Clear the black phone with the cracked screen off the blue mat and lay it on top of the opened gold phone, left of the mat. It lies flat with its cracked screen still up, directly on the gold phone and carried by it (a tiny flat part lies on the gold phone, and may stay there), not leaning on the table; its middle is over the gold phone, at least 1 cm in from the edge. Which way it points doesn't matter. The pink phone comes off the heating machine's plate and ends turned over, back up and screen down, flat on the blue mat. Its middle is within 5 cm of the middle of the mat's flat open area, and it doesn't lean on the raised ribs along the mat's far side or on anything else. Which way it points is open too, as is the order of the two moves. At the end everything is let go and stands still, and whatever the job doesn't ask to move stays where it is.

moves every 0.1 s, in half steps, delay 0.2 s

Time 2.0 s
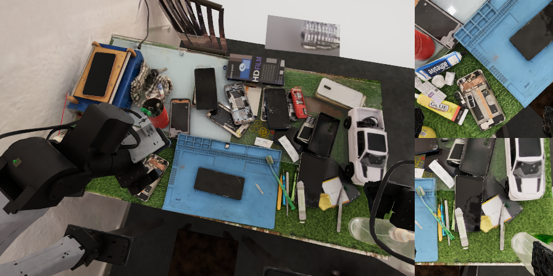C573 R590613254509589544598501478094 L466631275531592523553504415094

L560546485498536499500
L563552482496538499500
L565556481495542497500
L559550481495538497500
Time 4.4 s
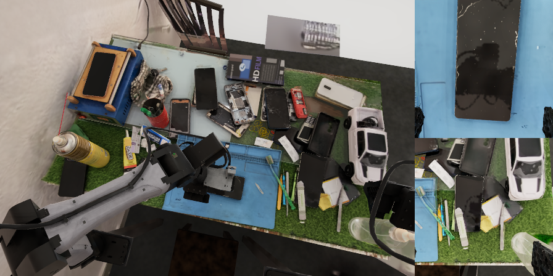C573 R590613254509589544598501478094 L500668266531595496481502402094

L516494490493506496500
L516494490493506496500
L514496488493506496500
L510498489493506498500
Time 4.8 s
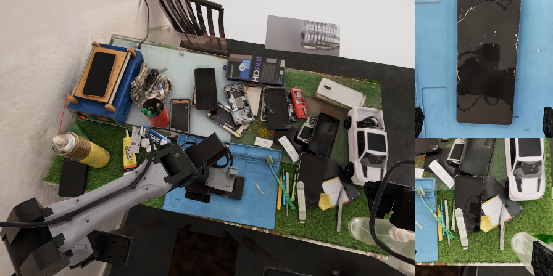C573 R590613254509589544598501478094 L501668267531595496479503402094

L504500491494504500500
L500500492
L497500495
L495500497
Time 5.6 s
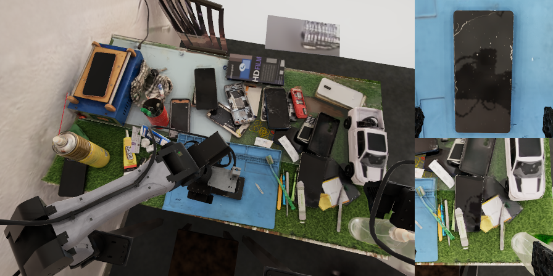C573 R590613254509589544598501478094 L504667265534594492476501403094

hold
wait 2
L508528500
L515550500
L515552500
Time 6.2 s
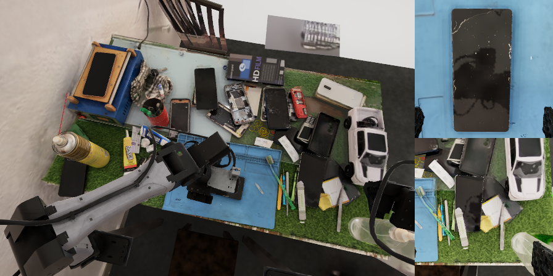C573 R590613254509589544598501478094 L503667265533594492476500403094

L516556500
L517550502
L517548504505498495500
L516544504503496497500
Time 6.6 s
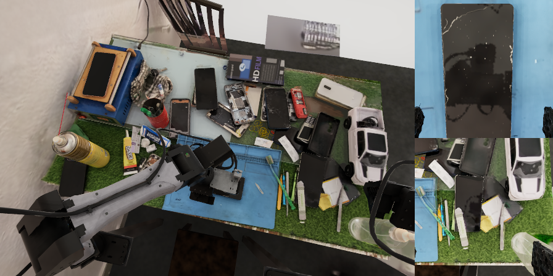C573 R590613254509589544598501478094 L505674264531595490475498403094

L514538505503496497500
L510526506503496497500
L507524504503496497500
L505526503503494497500
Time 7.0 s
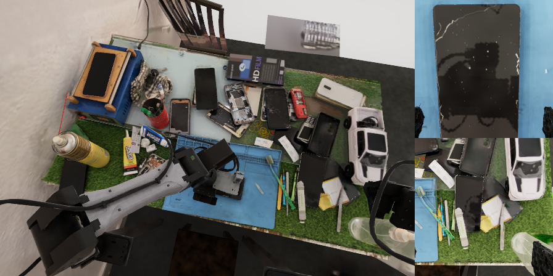C573 R590613254509589544598501478094 L507679264531594490474499403094

L504530501
L506534500
L507530502
L503524503
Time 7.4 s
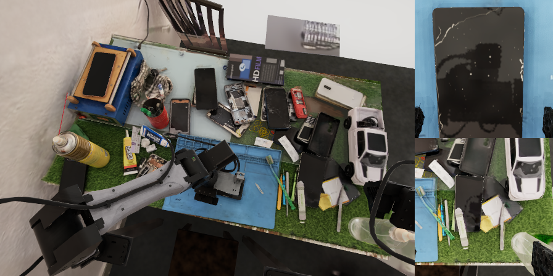C573 R590613254509589544598501478094 L508681264532594491474499403094

L501518504
L499516502
L499514502
L497514503
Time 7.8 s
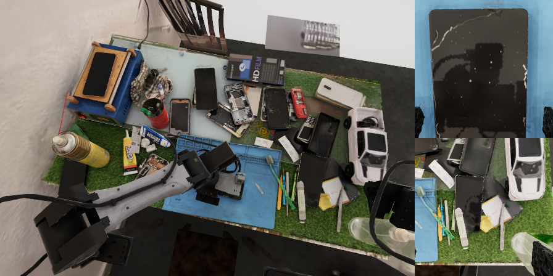C573 R590613254509589544598501478094 L509683264533594491475499403094

L497514503
L497512503
L499508504
L500504506
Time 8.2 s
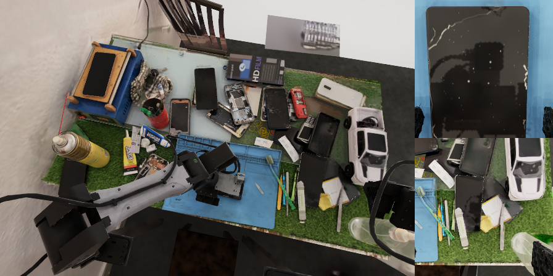C573 R590613254509589544598501478094 L509684264533594491476499403094

L499502504
hold
hold
hold
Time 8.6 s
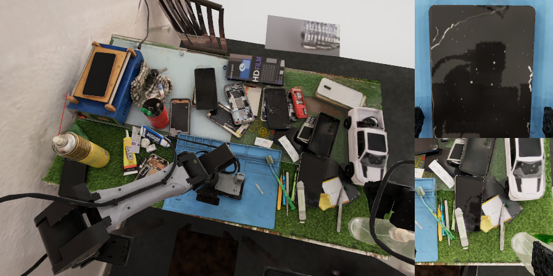C573 R590613254509589544598501478094 L509684264533594493477501403094

hold
L498500499499502502464
L500500498499502502464
L500500498499502502481
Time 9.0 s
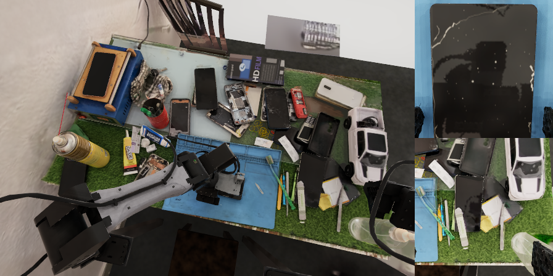C573 R590613254509589544598501478094 L509684264533594493477501403086

L500500500500502502485
L500500500500502500485
L500500500500500500485
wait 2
L496480501500492500490
L490462502500484500490
L480444501500470500490
L468428502500458500490
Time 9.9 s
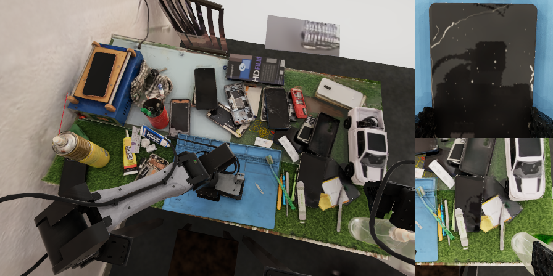C573 R590613254509589544598501478094 L509685264533594493477500403073

L451420500502448500490
L443416496503444495490
L439428495504442493490
L439440495504442493490
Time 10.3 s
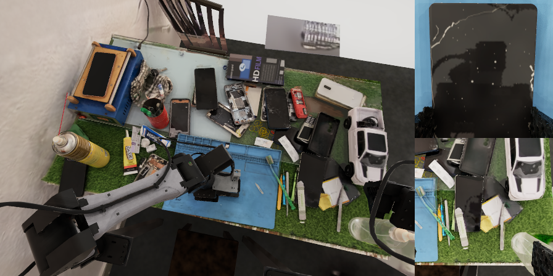C573 R590613254509589544598501478094 L504681264530595497494499400073

L437454496504442493490
L437460496506442490490
L437462497508440490490
L442462500509440487490
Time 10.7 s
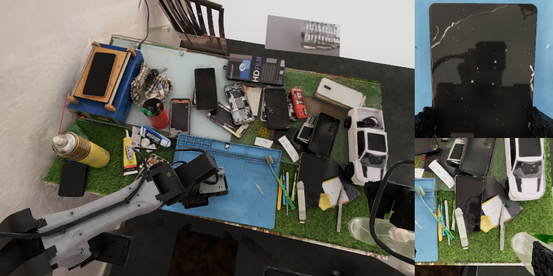C573 R590613254509589544598501478094 L493677261527596504520498402073

L470462510511456485490
L474464511511460485490
L476466510511462487490
L471468507511462487490
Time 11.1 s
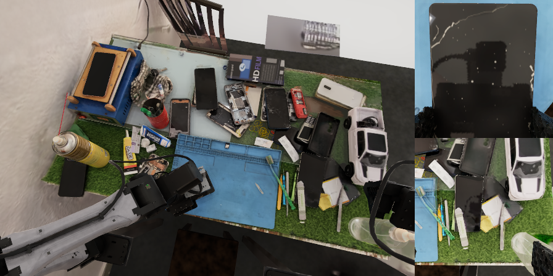C573 R590613254509589544598501478094 L483676258524596510542499409073

L482466509511470487490
L485468508511474487490
L485470508511478487490
L483472504510478489490
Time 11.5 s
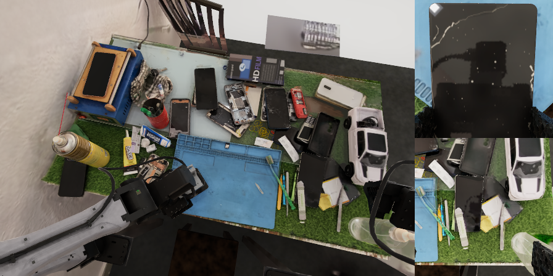C573 R590613254509589544598501478094 L478675258523596515555500416073

L485472506510480489490
L485472508510480489490
L483474504510480489490
L483474504510482491490
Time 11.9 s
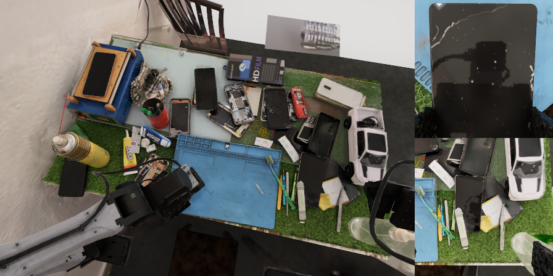C573 R590613254509589544598501478094 L476675257522596517562500422073

L489474505510486491490
L496474507508490492490
L496476507508494492490
L496476507508494492490
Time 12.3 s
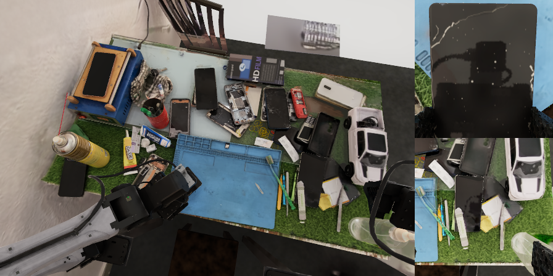C573 R590613254509589544598501478094 L474674257521596519566500425073

L498476509508494492490
L500480508508496492490
L500488506505498495490
L499496504
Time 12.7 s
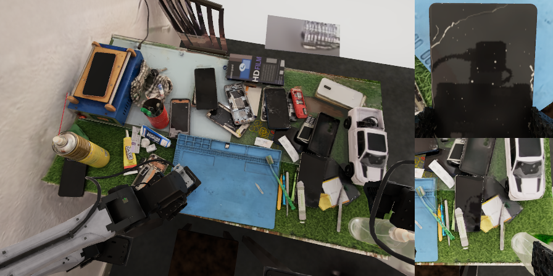C573 R590613254509589544598501478094 L474672258523595522567500426073

hold
L502498501
L502498501
L502498501
L504498501
L504498501
L504498501
L503498503
L503498503
L481500513501490498490
L457504526501482498490
L431506536501472498490
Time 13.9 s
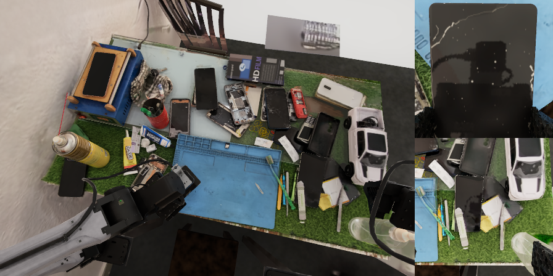C573 R590613254509589544598501478094 L473672258524594522567501426073

L422508541500468500490
L436506533500474500490
L441514529500476500490
L445520527498480500490
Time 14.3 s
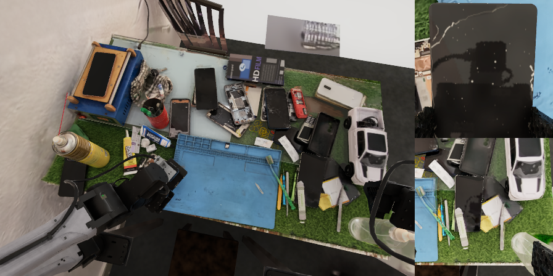C573 R590613254509589544598501478094 L463672263521594527578500438073

L446524524498480500490
L470514518500490500490
L486516512501496498490
L494520510501498498490
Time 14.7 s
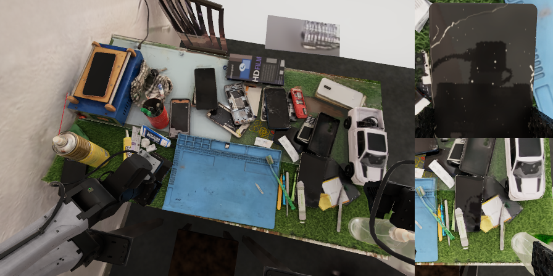C573 R590613254509589544598501478094 L453675267516594529586501450073

L492526510
L494524510500496498490
L496522509
L500522506
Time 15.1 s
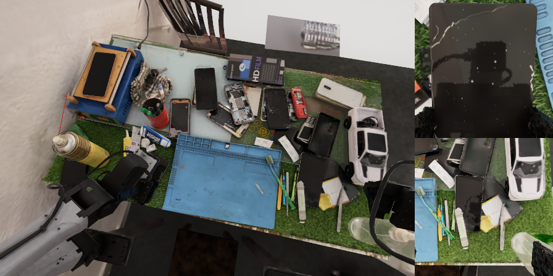C573 R590613254509589544598501478094 L450678268515594530588501452073

L501526504
L500530502
L500530502
L500522500
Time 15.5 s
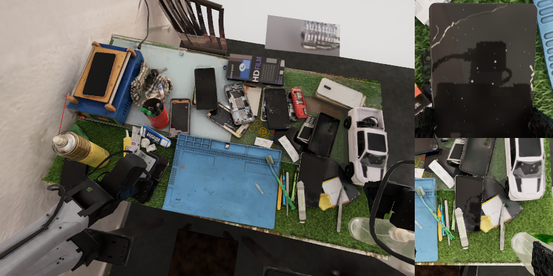C573 R590613254509589544598501478094 L450680269516593532589500453073

L502516501
L502512501
L500512500
L500514498
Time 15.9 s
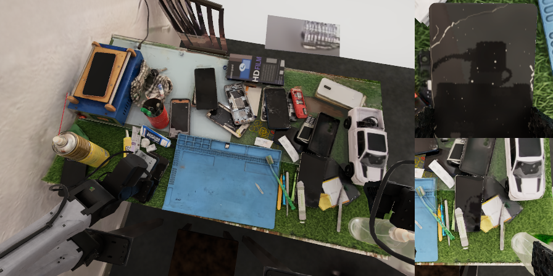C573 R590613254509589544598501478094 L450682269516593532589500454073

L500514498
L500512498
L501506498
hold
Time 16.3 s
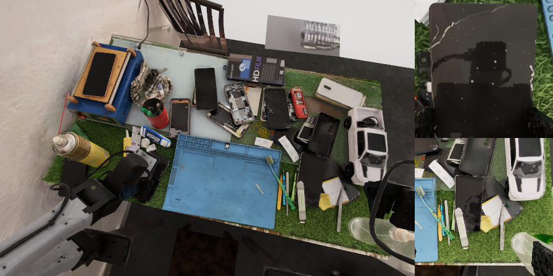C573 R590613254509589544598501478094 L450683270515594531589501453073

hold
hold
hold
L501502498500500500515
L501500498500500500515
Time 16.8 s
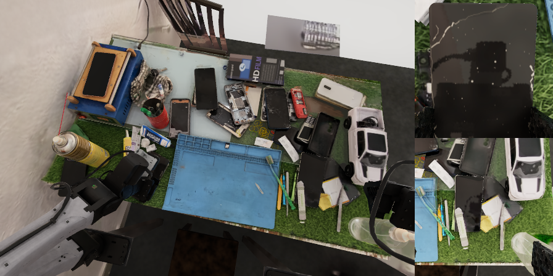C573 R590613254509589544598501478094 L450683270515594531588501453073

L501500498500500500512
L499502494
L499502494
L499502494
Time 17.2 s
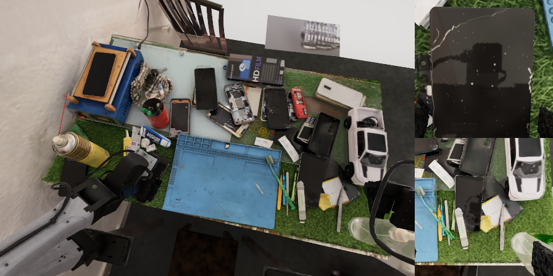C573 R590613254509589544598501478094 L450683270516594531588501453087

L498474499
L498446500
L498406509498494500507
L501372518501492498507
L493358531500488500500
L478364535495484503500
L463380551491482504500
